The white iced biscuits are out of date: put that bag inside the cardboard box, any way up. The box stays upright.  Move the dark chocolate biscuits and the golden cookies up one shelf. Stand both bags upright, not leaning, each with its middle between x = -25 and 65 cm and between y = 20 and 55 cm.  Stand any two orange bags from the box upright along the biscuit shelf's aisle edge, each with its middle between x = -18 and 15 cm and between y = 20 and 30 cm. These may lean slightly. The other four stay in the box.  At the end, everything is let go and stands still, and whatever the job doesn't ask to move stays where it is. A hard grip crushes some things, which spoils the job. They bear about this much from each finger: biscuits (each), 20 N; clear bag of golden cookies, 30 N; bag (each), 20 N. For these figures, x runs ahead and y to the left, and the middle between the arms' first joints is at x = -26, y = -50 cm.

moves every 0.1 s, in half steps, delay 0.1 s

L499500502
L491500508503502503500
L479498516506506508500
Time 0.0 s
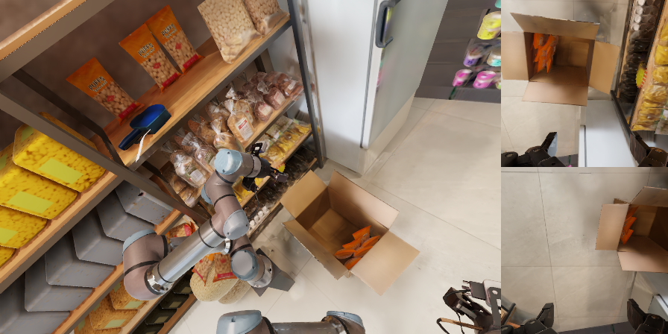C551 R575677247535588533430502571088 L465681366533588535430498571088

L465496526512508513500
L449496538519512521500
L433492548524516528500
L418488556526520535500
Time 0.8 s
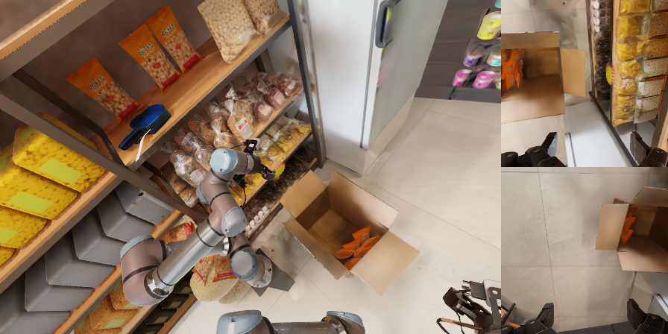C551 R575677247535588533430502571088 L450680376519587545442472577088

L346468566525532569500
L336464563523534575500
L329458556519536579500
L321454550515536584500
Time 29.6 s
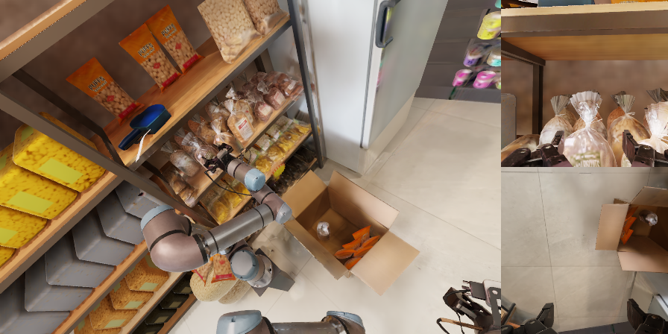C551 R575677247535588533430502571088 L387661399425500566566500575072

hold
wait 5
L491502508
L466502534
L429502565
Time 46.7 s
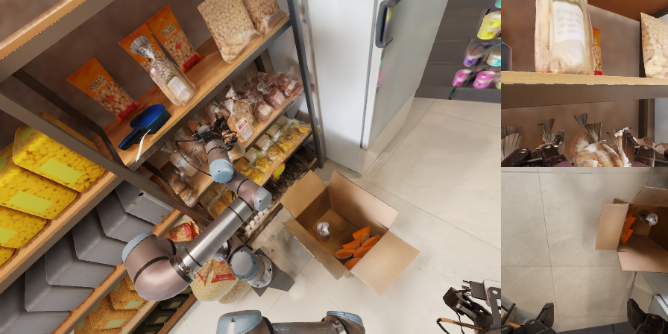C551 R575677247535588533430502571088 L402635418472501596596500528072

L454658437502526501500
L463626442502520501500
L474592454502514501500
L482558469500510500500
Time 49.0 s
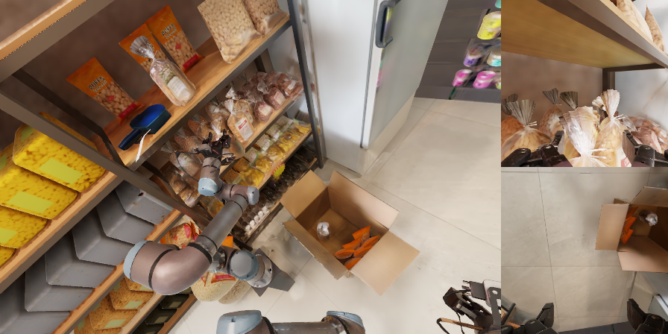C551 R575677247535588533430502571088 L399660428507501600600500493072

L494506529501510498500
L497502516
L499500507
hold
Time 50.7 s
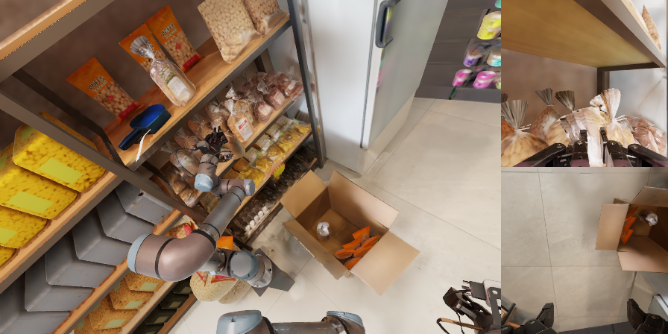C551 R575677247535588533430502571088 L398660432512500599599500488015

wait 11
L510496495
L532480478
L560460451500498500500
L584442419
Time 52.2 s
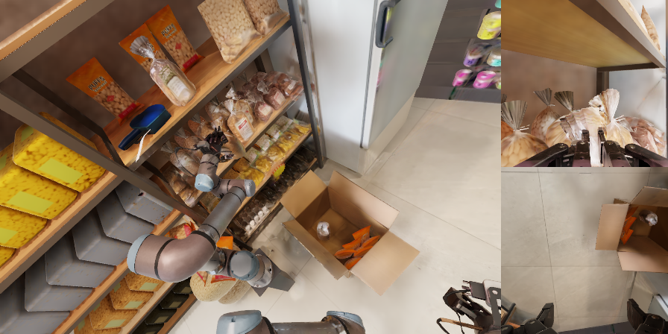C551 R575677247535588533430502571088 L399660432512500599599500488012

L595432389500496500500
L589434371500494500500
L571444364
L548458375
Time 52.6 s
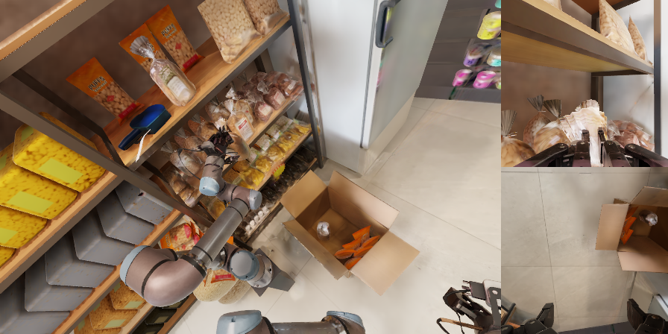C551 R575677247535588533430502571088 L410652420511500599599500489012

L528472403
L513484435
L505492463
L501498480
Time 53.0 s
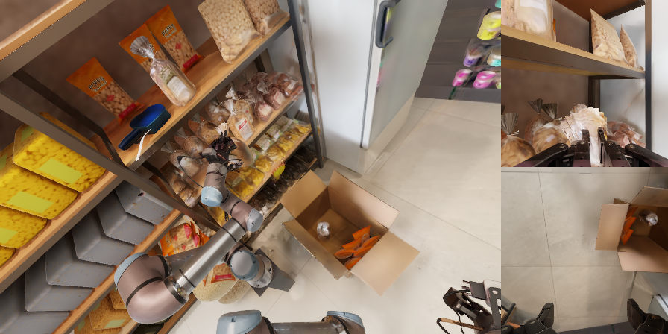C551 R575677247535588533430502571088 L415648408510500600600500490012

L499500492
hold
hold
hold
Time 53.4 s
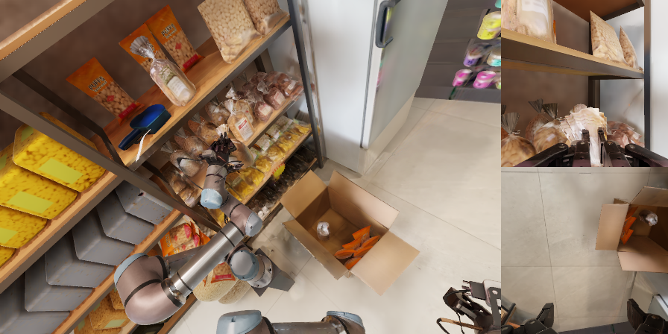C551 R575677247535588533430502571088 L415647406509500600600500491012

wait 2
L502494504500498500500
L508476512
L516450521500494500500
L524416534500492500500
L533384544500490500500
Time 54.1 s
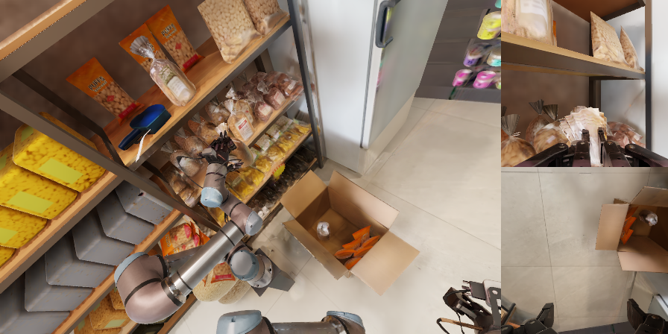C551 R575677247535588533430502571088 L416645407508500600600500492012

L541352553501486498500
L549324560501484498500
L552302562503482500500
L553284561502482501500
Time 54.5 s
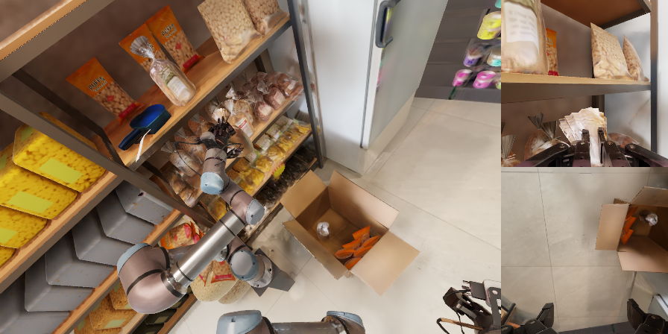C551 R575677247535588533430502571088 L420629413503500600600500497012

L554272557500480500500
L551268548500480500500
L547268540500478500500
L541272529500478500500
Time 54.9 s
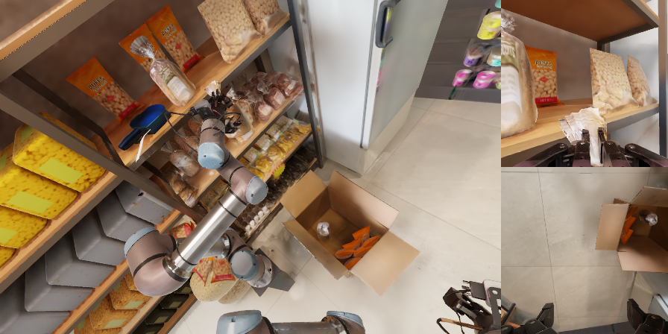C551 R575677247535588533430502571088 L427602420495500600600500505012

L534282521500478500500
L528296511500478500500
L520314504500480500500
L514334496500482500500
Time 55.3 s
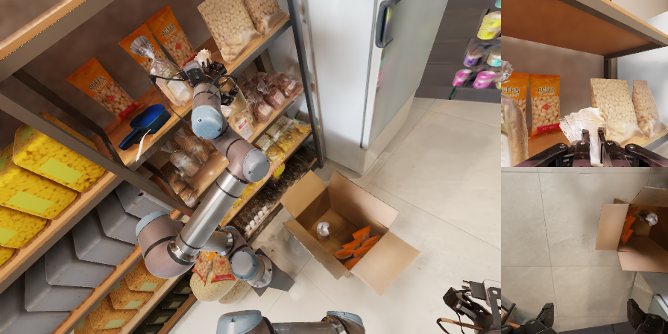C551 R575677247535588533430502571088 L431576423486500599599500514012

L509358492500484500500
L505382491500486500500
L502406488500488500500
L501434490500492500500
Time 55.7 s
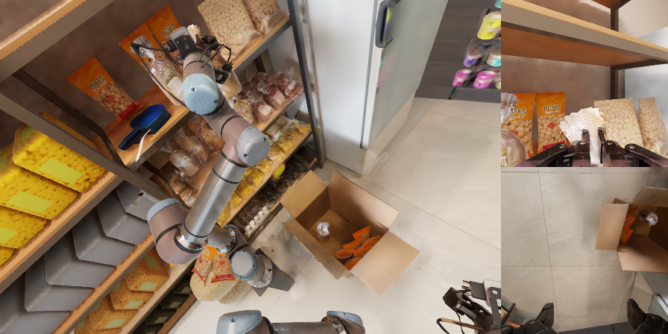C551 R575677247535588533430502571088 L433558423479500598598500521012

L501458493
L501476496
L501488498
L500494500
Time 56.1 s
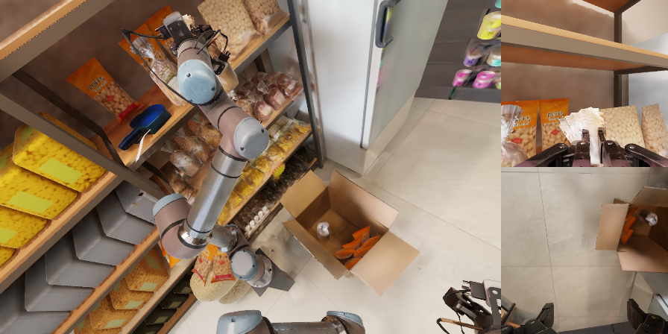C551 R575677247535588533430502571088 L433552422476500597597501524012

hold
hold
L498498512
L492498543
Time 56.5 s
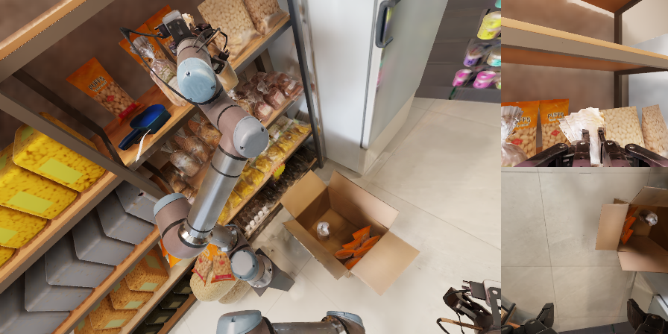C551 R575677247535588533430502571088 L433551422476500597597500524012

L479498590
L459500641
L430506687
L400514714
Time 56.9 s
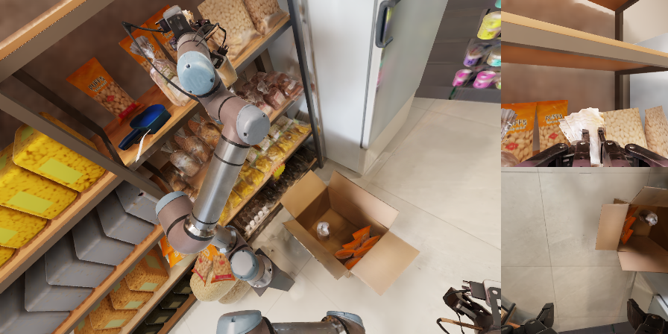C551 R575677247535588533430502571088 L431551431476500597597501524012

L372524719
L392522668
L388524644
L408522605
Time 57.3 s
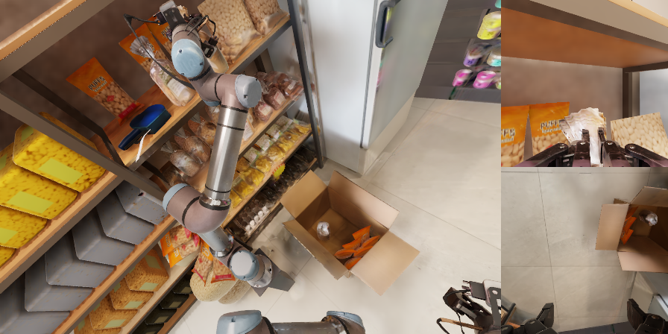C551 R575677247535588533430502571088 L419553456476500597597501524012

L435516571
L458512543
L478506523
L488504511
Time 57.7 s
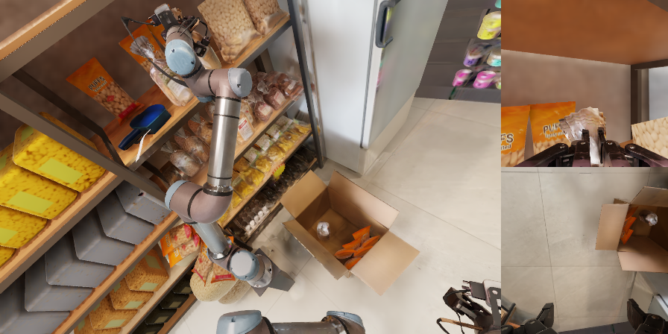C551 R575677247535588533430502571088 L410555466476500597597501524012

L493502505
L497502503
hold
hold
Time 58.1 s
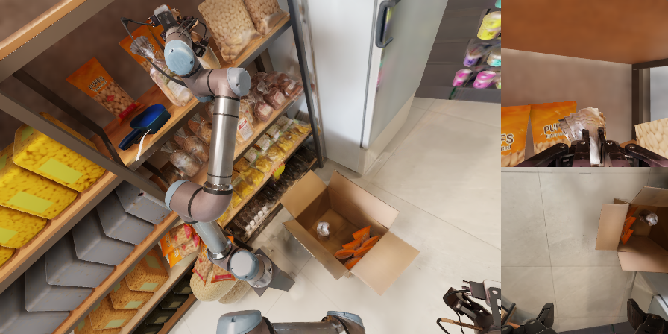C551 R575677247535588533430502571088 L409555467476500597597501524012

L500508500
L500524500
L501534498
L498526496
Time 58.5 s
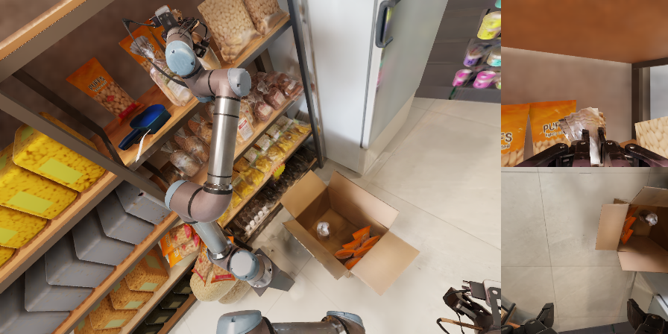C551 R575677247535588533430502571088 L409556467476500597597501524012

L498518496
L500510497
L500504497
hold
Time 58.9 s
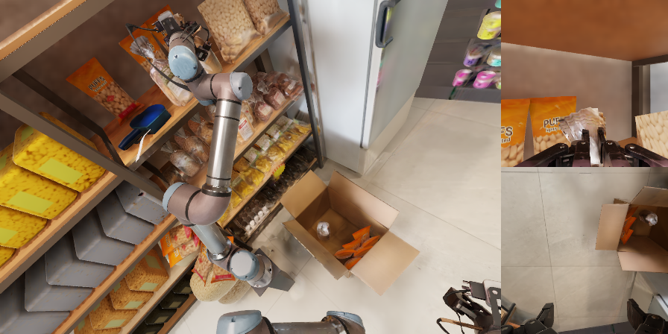C551 R575677247535588533430502571088 L409559467476500597597500524012

R500500500500500500463 L500500497500500500540
R500500500500500500463 L501500498500500500540
R500500500500500500463 L501500498500500500540
L501498498500500500540
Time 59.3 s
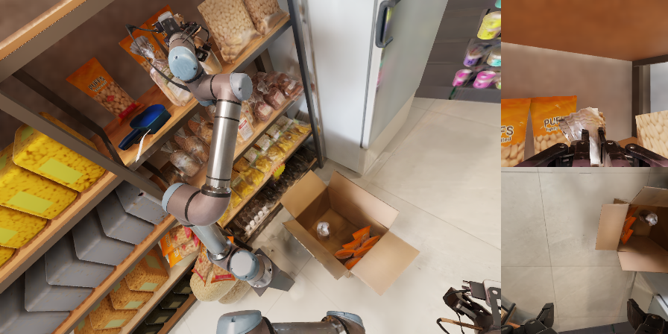C551 R575677247535588533430502571084 L409559467476500597597500524020

R500500500500500500471 L500498500500500500540
R500500500500500500485 L500498500500500500537
L500500500500500500527
L500500500500500500526
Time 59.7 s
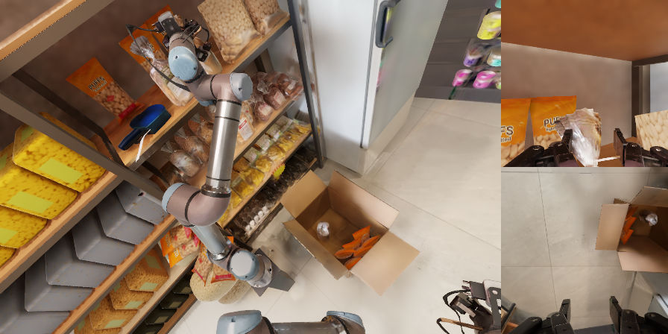C551 R575677247535588533430502571051 L409559466476500597597500524061

L500500500500500500512
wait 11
L510498488
L536490449
L567482394
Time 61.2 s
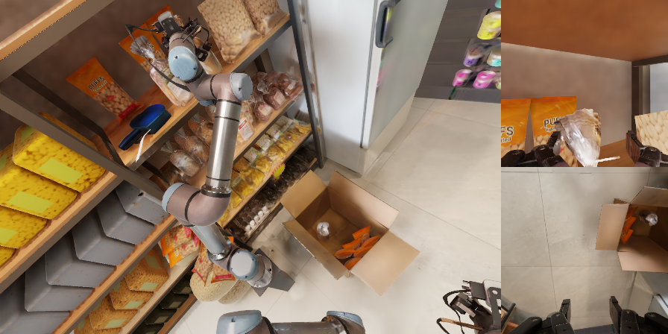C551 R575677247535588533430502571051 L409559466476500597597500524080

L590476332
L595478284
L581488256
L554496304
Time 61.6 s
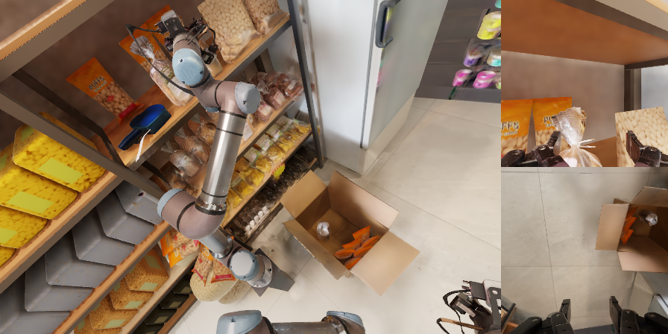C551 R575677247535588533430502571051 L419557449476500597597500524080

L530506313
L511514339
L501516369
L497514408
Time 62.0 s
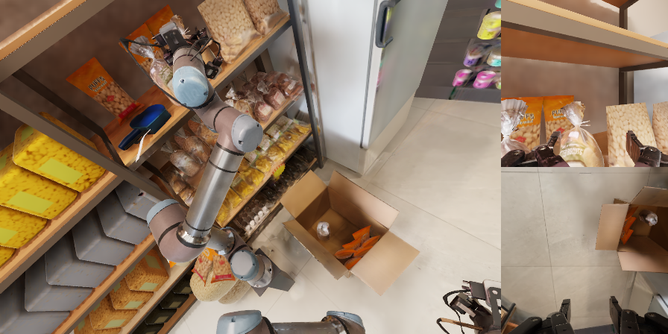C551 R575677247535588533430502571051 L425556425476500597597500524080

L497510445
L498506472
L499504486
L500502494
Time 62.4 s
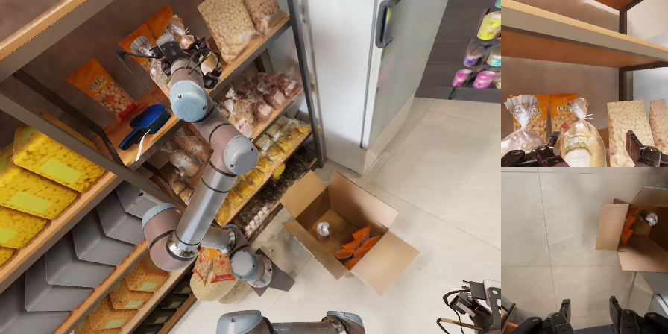C551 R575677247535588533430502571051 L424558417476500597597500524080

hold
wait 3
L505504504
L521518512500502500500
L546538526500506500500
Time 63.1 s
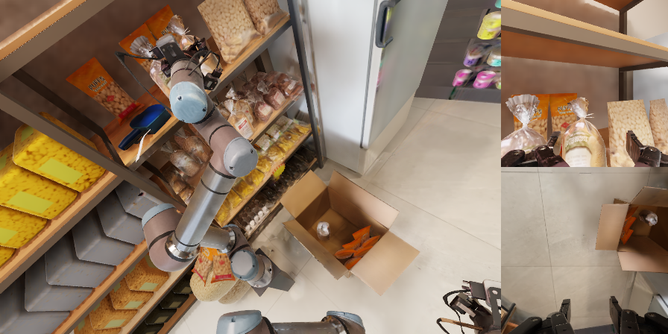C551 R575677247535588533430502571051 L424558416476500597597500524080

L578568540500510500500
L610598556500514500500
L637632567500520500500
L659664575500524500500
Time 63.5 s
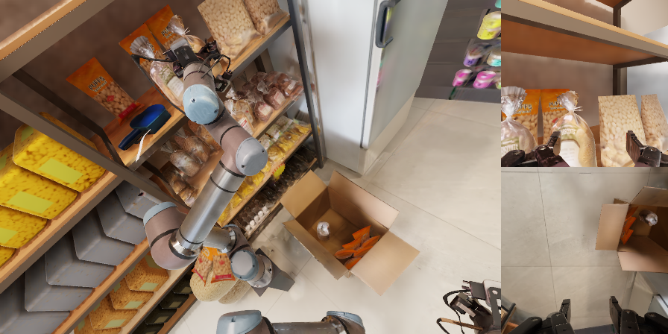C551 R575677247535588533430502571051 L432565420479500598598500521080

L674696577500528500500
L637658558500522500500
L641680557500524500500
L643704551500526500500
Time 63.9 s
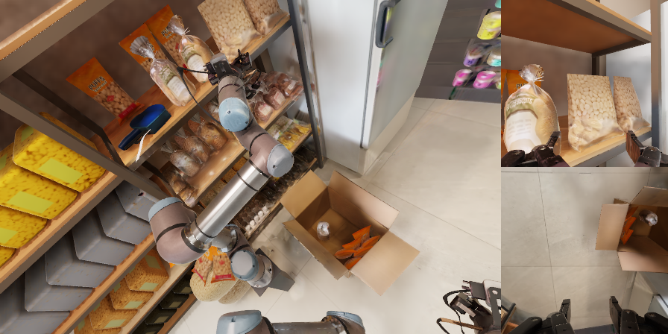C551 R575677247535588533430502571051 L451585429489500599599500511080

L614668539500522500500
L619700536500526500500
L619726527500530500500
L592684518500524500500
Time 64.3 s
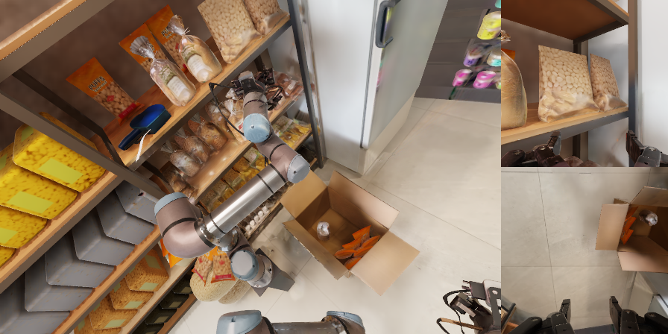C551 R575677247535588533430502571051 L466607434499500600600500501080

L593712508500528500500
L586732494500530500500
L581760482500534500500
L559710480500528500500
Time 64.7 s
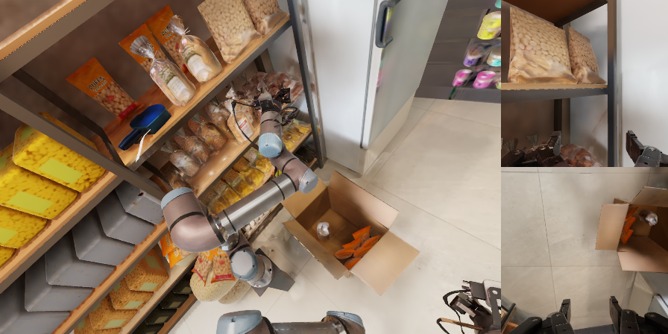C551 R575677247535588533430502571051 L478633436511499599599500489080

L547716466500530500500
L531716451500532500500
L519726435500534500500
L503728419500536500500
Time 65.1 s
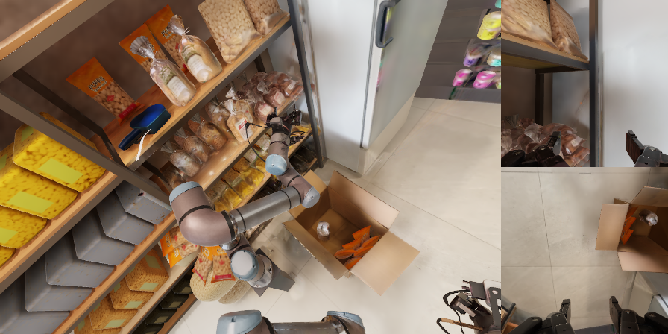C551 R575677247535588533430502571051 L484660432524499597597500476080

L490714407499536502500
L475694400499534502500
L466668398497532500500
L459640400498530499500
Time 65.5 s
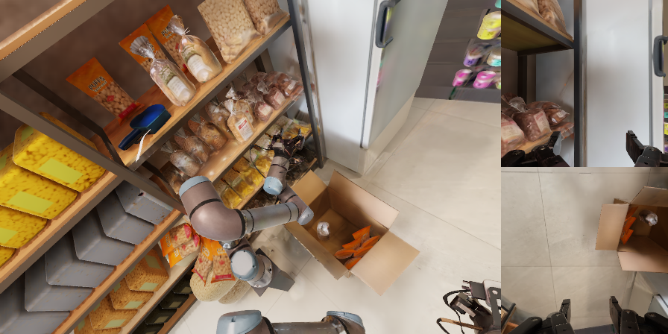C551 R575677247535588533430502571051 L484686422538500593593501462080

L458614407498526499500
L459590418500522500500
L465568433500518500500
L473546451500512500500
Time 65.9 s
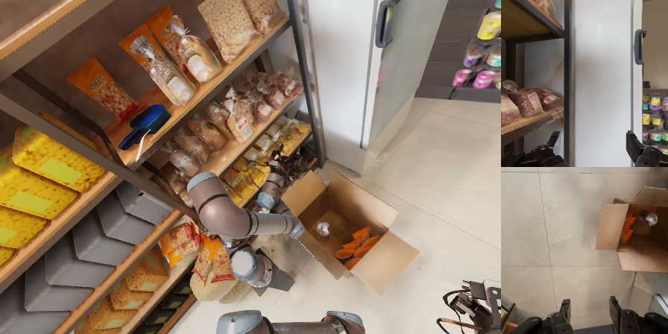C551 R575677247535588533430502571051 L479701411548500588588500452080

L483528467500508500500
L490516481
L495510490
L498506496
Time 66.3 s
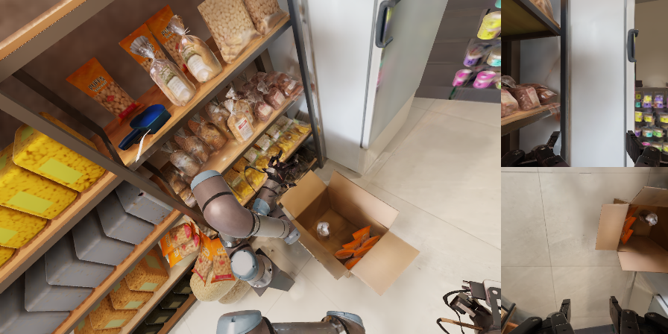C551 R575677247535588533430502571051 L476705406551500586586500449080

L501504498
hold
hold
hold
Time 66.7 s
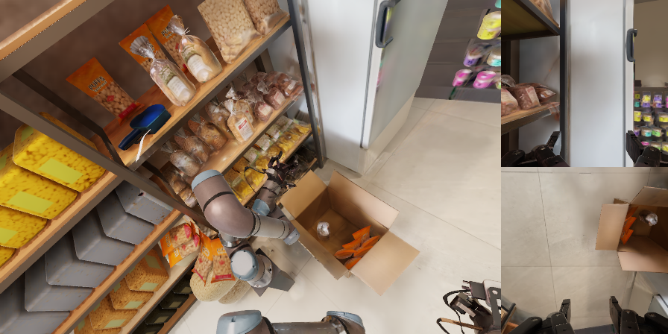C551 R575677247535588533430502571051 L476705405552500586586500448080

hold
R504502501
R516510509500502503500
R534520519500502506500
R557538532501504511500
R578558550501506514500
R598580573500508518500
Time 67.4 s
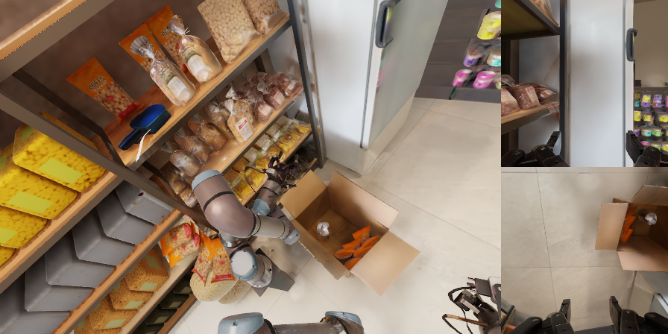C551 R579679249534588533431500572051 L476706406552500586586500448080

R611608597500510521500
R619638625499512523500
R618670655499514526500
R587642629499512520500
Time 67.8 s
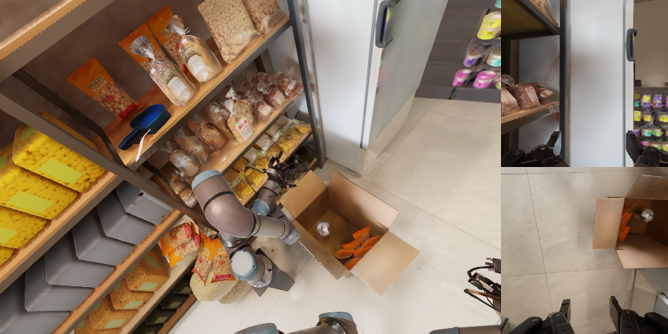C551 R592691259527591532434494575051 L476706406552500586586500448080

R575668653496512520500
R557700674493514520500
R540666644494510516500
R522704671493512518500
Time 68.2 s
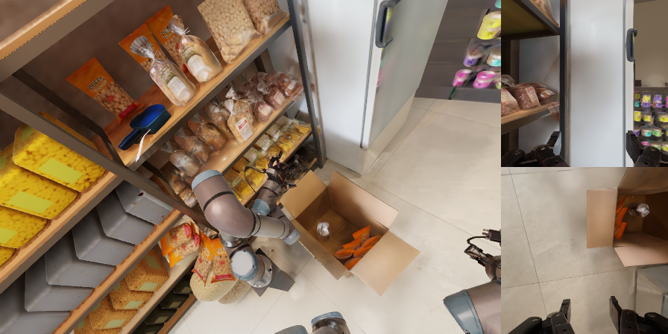C551 R602711277521593529439489578051 L476705406552500586586500448080

R509656628494510513500
R490700657493512515500
R462746680490514515500
R462708649491512511500
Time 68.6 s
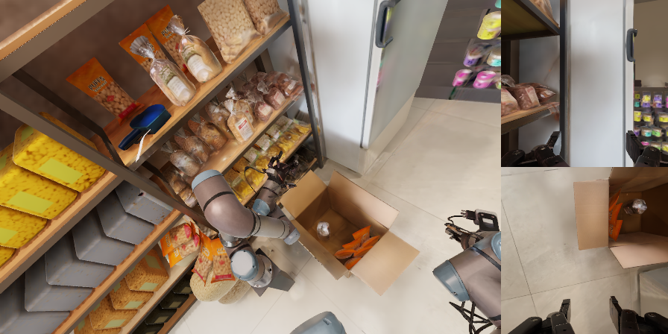C551 R604733296516595526443487581051 L476705406552500586586500448080

R430750666488514511500
R439688621491510508500
R406732635489512509500
R424678598492508506500
